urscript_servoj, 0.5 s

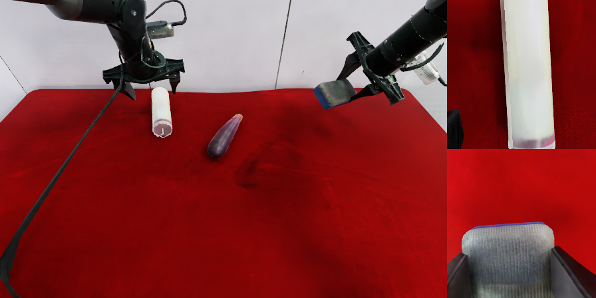R joints -9 110 -79 23 43 40, 453 -302 132, 38 24 -89, -79 -41 -45, 47. L joints -23 122 -94 15 48 -43, 473 150 113, 37 3 -93, 19 -98 4, 88. Camera -19 -14 441, 68 0 -74, -1 -100 0
servoj([-0.1576, 1.9116, -1.3713, 0.4051, 0.7503, 0.7048]) # right
rq_move(134) # right
servoj([-0.3979, 2.1270, -1.6429, 0.2620, 0.8416, -0.7479]) # left
rq_move(30) # left

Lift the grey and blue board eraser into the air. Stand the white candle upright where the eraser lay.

rq_move(247) # right
servoj([-0.3739, 2.2596, -1.6715, 0.2816, 0.7424, -0.7646]) # left
rq_move(55) # left
